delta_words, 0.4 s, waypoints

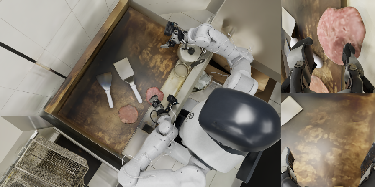R 141 1019 470, -79 57 23, 29 2 96, 120. L 106 1160 107, -21 64 74, 60 68 -42, 48. Camera 1209, 1 99 13, 100 -1 0

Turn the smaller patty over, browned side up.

L right 10 down 39 near 34 cw 11 tipleft 13 close 12
